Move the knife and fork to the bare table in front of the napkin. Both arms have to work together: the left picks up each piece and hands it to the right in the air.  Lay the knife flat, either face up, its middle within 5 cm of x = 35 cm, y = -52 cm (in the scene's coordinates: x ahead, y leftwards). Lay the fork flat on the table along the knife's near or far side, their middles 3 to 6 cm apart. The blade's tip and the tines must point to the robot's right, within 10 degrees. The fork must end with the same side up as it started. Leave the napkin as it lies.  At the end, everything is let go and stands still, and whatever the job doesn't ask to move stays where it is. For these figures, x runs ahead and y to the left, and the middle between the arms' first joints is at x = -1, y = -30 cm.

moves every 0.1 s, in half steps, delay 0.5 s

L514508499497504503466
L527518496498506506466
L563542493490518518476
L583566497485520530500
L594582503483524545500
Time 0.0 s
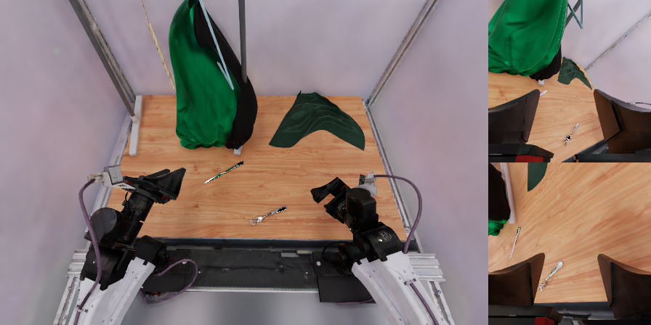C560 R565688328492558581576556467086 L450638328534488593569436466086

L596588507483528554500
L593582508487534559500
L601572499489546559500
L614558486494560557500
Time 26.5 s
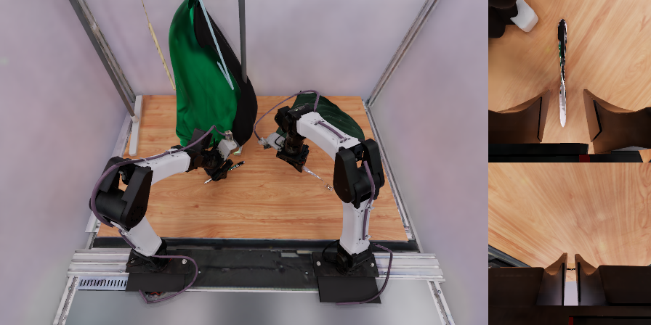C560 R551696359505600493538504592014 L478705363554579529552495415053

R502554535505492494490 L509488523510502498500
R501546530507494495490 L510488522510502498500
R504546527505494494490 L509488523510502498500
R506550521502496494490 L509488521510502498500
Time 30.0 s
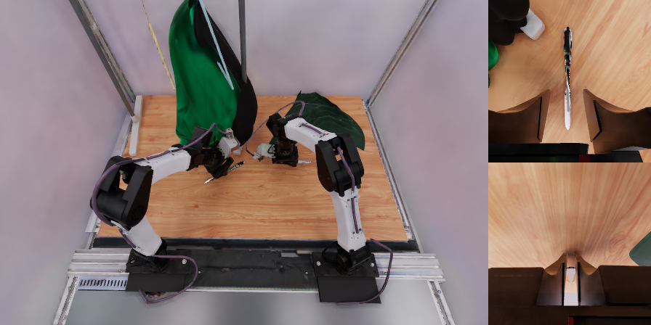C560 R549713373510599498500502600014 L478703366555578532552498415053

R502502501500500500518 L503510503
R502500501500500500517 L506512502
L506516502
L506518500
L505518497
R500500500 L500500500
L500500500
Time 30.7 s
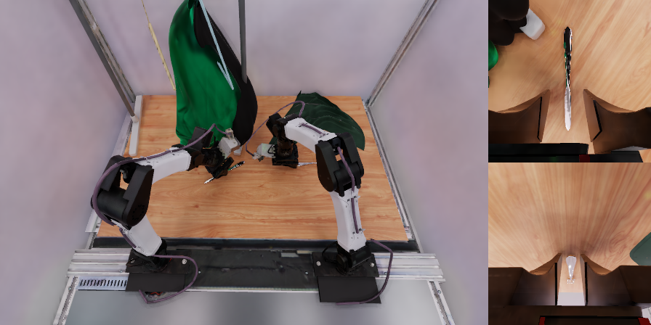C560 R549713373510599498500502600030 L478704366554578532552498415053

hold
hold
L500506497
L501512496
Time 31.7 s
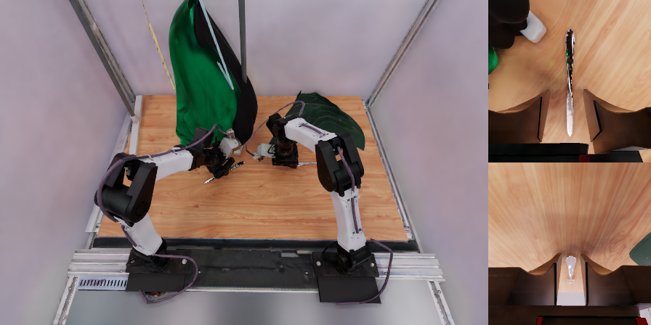C560 R549713373510599498500502600031 L479706367555577532552499414053

L498532480
L497534479496498499500
L495532481
L495530481
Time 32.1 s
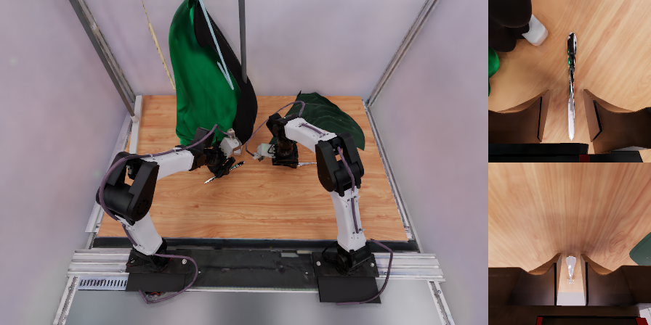C560 R549713373510599498500502600031 L480707369555576533552500414053

L495530481494498498500
L500500500500500500500
L500500500
R500498500
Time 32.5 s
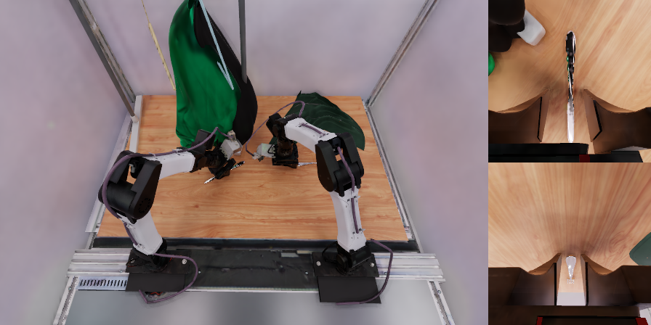C560 R549713373510599498500502600031 L480709368555576533551500414053

R500496500
R498494499 L497504495
R498492499 L498504493
R500490497 L497504495
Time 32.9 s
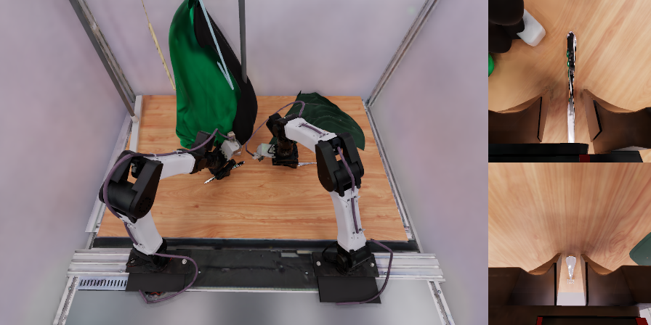C560 R549713373510599498500502600031 L480710369556575535551501414053

R500488497 L498504496
R500486497 L498502496
R500486497 L498502496
R500486497
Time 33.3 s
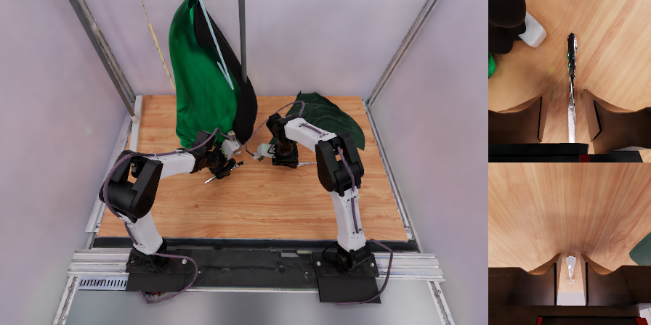C560 R549713373510599498500502600031 L481710369556575535551501414053

R498486499
R498488499500500500519 L500504497500500500460
R498488499500500500519 L500508497500500500460
R500488500502500501513 L500506497500500500460
R500488500 L500506497500500500486
R501476493 L498506499500500500490
R502464486 L500506497500500500490
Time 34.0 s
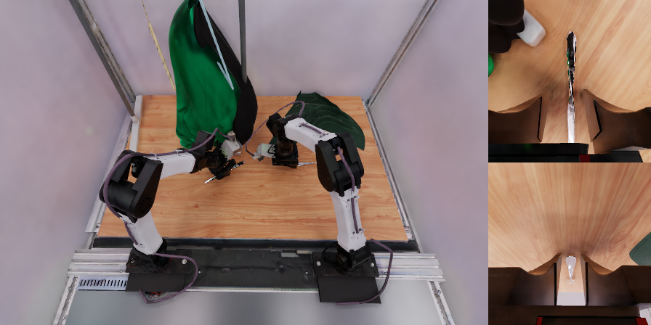C560 R549713373510599498500502600034 L480710369556576534551501414046

R505436473500512500500 L500506497500500500490
R505408463500522500500 L500506497
R505392460502550501500 L498506499
R504386461503576500500 L500506497
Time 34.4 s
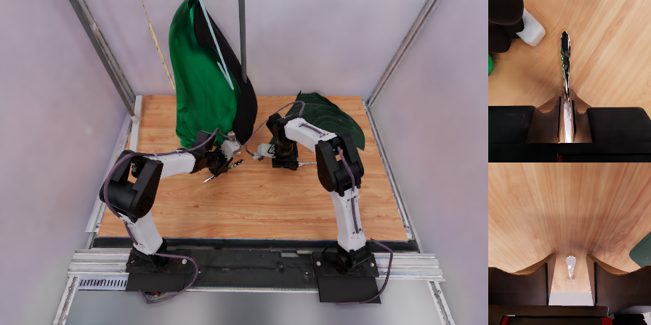C560 R549713373510599498500502600050 L480710369556576534551501414011

R500394469504594501500 L500506497
R500402472503606500500 L500506497
R501414467500610500500 L502486494
R506418468498614499500 L505464491
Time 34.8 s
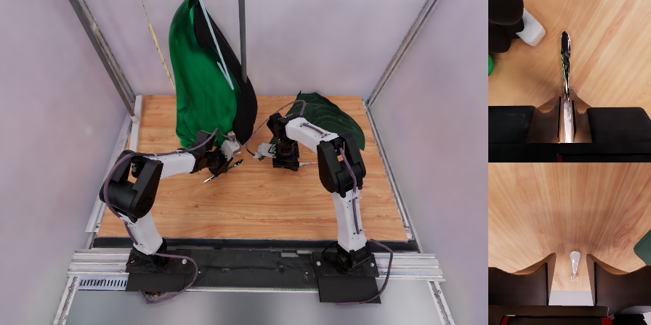C560 R550710371510599497505503600050 L480710369556576534551501414011

R508428472496616499500 L534428472500492500490
R505434473494616498500 L564392452500486500490
R498440480494616498500 L610378431503474497490
R492446485494616498500 L638380426505464494490
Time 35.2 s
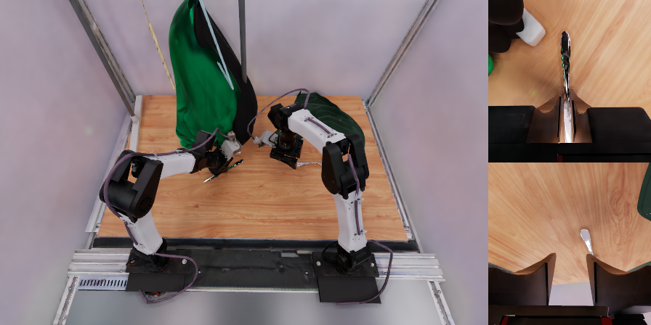C560 R548699368508600496541500591050 L480710369556576534551501414011

R480456486493616499500 L636416426501456496490
R472464484493616499500 L619448433497452497490
R465478476493616499500 L587470453496456499490
R462488473494616498500 L568486469494462500490
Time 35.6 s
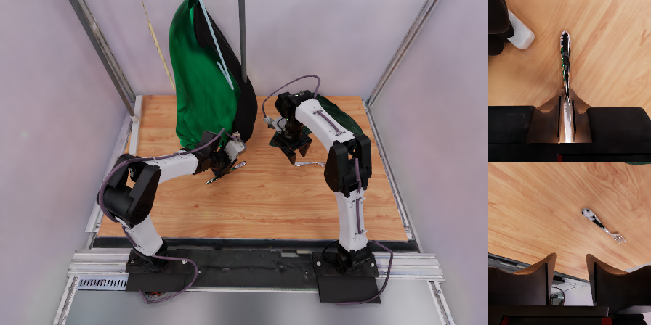C560 R548690367504600495581500559050 L487704364554577534552502414011

R463496469497618497500 L538496485496470502490
R460494469501616498500 L525496492497478500490
R455486475510608501500 L508492499500482500490
R450484484516600500500 L503488503501488498490
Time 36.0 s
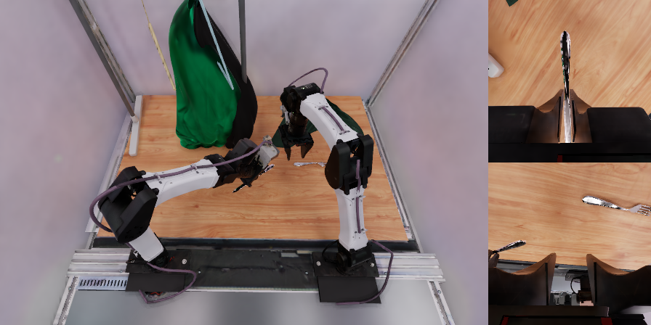C560 R545686366500600492599501512050 L513690349554574540557502418011

R445492482514572502500 L500488506501490498490
R440502478512546502500 L502488507501492498490
R450502484510526501500 L502488507503492497490
R465496489510516501500 L503488505501492496490
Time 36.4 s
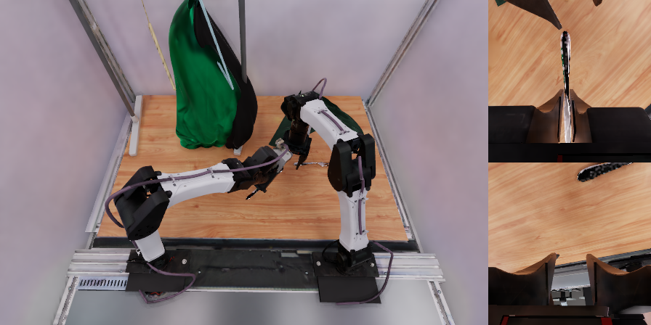C560 R541691359498599486592496460050 L520690345548576543565502424011

R482482500510512501500 L503488505501494496490
R493476502510510501500 L503488505501494496490
R497470503509506502500 L503488505503494497490
R499470502507506501500 L503488505503494497490
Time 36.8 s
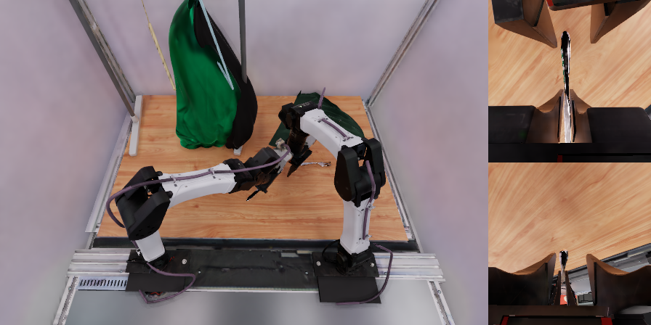C560 R534694354496599489575496434050 L520690345547577544567502426011

R500470500507504501500 L503488505503494497490
R501472498506504500500 L503488505501494496490
R501472498506504500500 L502488504501494496490
R501472498506504500500 L503488503
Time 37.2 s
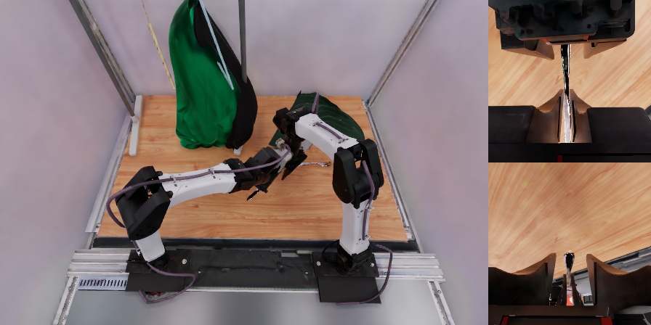C560 R531696354495599491572497431050 L520690345546577544567502426011

R501472498506504500500 L503490503
R501472498506504500500 L502488504
R501472498506504500500 L503488503
R501472498506504500500 L503490503
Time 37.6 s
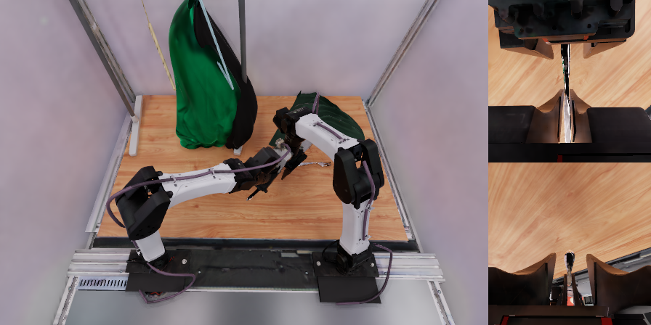C560 R530696354494599491572498431050 L520690345546577545568502427011

R503474497506504500500 L502488504
R501482496 L502488504
R502492494 L503488503
R504502493 L503488503
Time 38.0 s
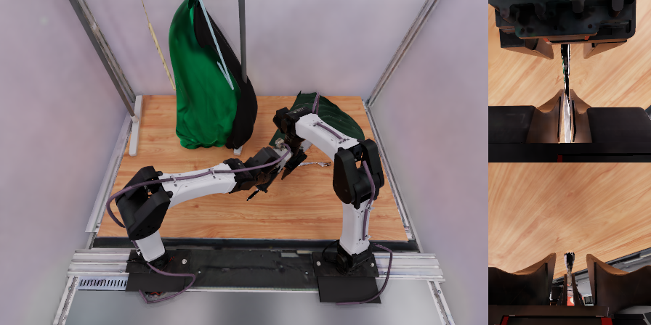C560 R530696354494599491572498431050 L520690345546577545568502427011

R504504493 L503490503
R504504493 L503490503
R504504493 L503488503
R504504493 L503488503
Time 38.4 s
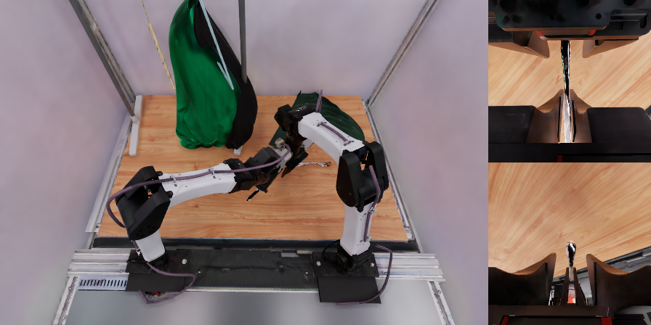C560 R530692355492600495571502429050 L520690345546577545568502427011

R504504493 L505488504
R504504493 L503488503
R504504495 L503490503
R504504498 L503488503
R504504498 L503490503
R503504500 L503488503
R503504500 L503488503
R502508501 L503490503501498498490
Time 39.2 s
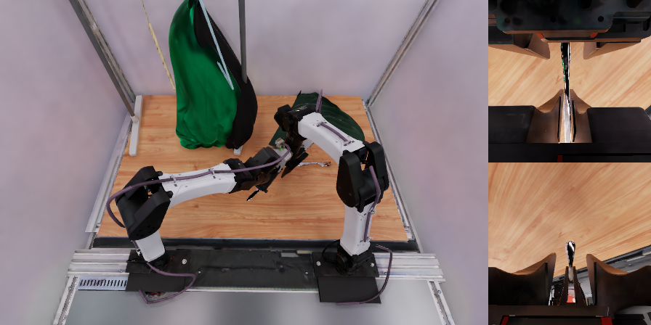C560 R530692354493600495570501429050 L520690345546577545568502427011

R502512501 L502492501
R500516500498500499500 L500496500
R500520500497502500500 L498498499500500500490
R499518504
R498514506
R496512507
R496512507
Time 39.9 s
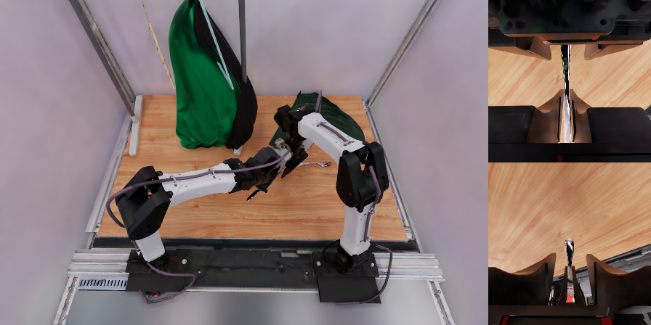C560 R530692353493600494571501429050 L520690345546577545568502427011

R496512507
R498512509
R497512510
R496510507
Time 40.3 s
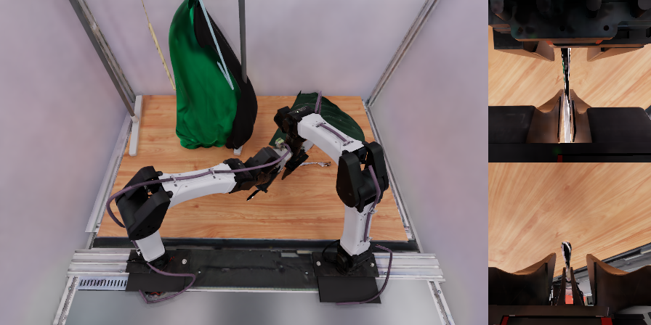C560 R530693353494600493570499429050 L520690345546577545568502427011

R498510506
R498510506
R498510506
R498510506
R498510506
R498510506
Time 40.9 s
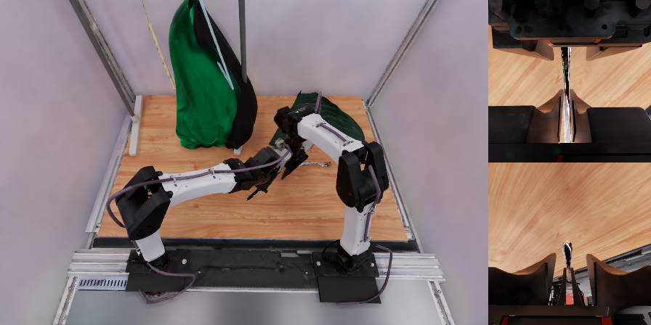C560 R530693353493600493570500429050 L520690345546577545568502427011

R498510506
R499510504
R500508503
R500506500
R500506500
R500506500
R500504500
R500504500
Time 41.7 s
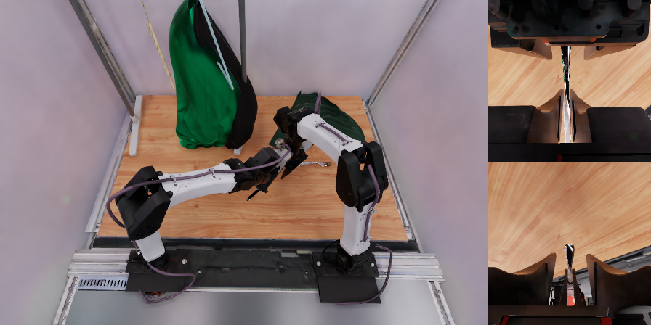C560 R530694353493600494570500429050 L520690345546577545568502427011

R500504500
R500504500
R500504500
R500512500498500499460
R500520500498500499460
R500518500498500499462
R501514498498500499488
R503510500498500499490 L500496503
R503510500498500499491 L502496501
R503510500498500499491 L502496501
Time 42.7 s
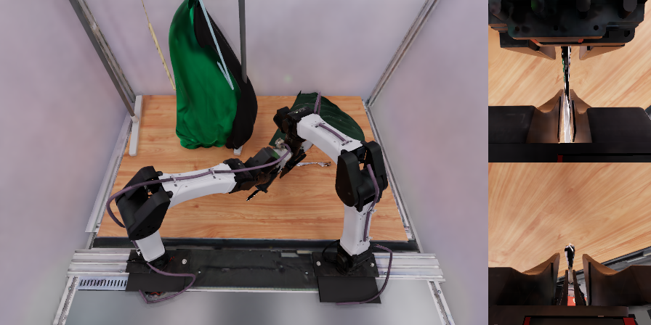C560 R530694354493600494570500429025 L520690345546577545568502427011

R504510498 L502496501
R504510498 L502496501
R504510498 L503496503
R506508500 L503496503
R506508500 L503496503
R506508500 L503496503
R506508500 L505494504
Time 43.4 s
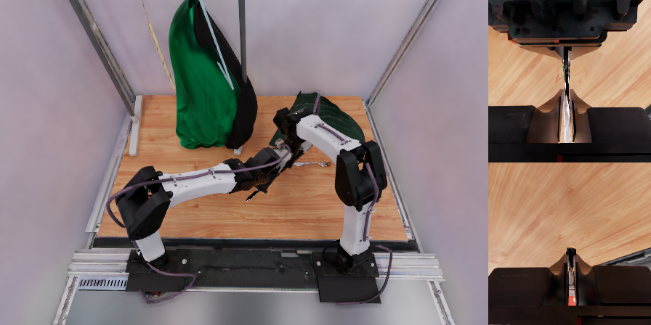C560 R529695354492599493570501429010 L520691345545577544568502427011

R506508500 L505494504
R504506501 L505494504
R506506502 L505494504
R506506502 L505494504
R506506502 L505494504
R504506501 L505494504
R504506501 L505494504
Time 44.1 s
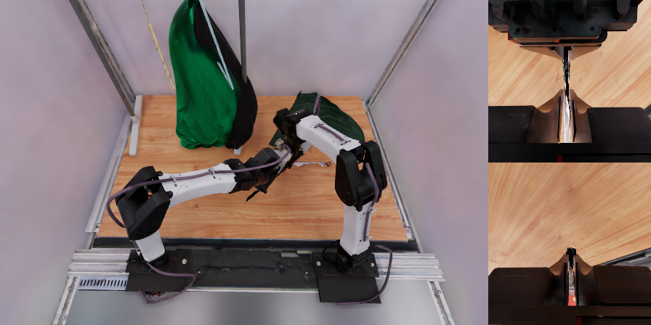C560 R529695353492599493570501429010 L519691345545578544568502427011

R504506501 L505494504
R507506501 L505494504
R507506501 L505494504
R506506502 L505494504
R506506500 L505494504
R506506500 L505494504
R504506501 L505494504
R506506500 L505494504
R506506500 L505494504503500497535
R507506501 L505494504501500496535
R506504502 L503496503501500498531
R503496503 L494510498
R500492503 L490520494494500508500
R499490502 L488524493494500508500
R499490502 L488524493494500508500
R500490503 L488524493492500509500
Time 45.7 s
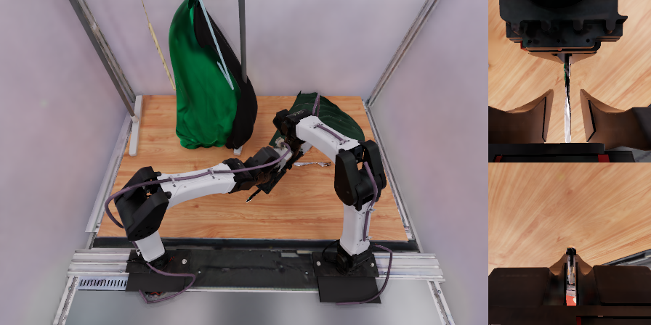C560 R530697353493599492570499429010 L521688346548575546568501427044

R500490503 L486526491494500510500
R500490503 L486526491494500510500
R499490502 L486526491494500510500
R500490503 L478512486492500509500
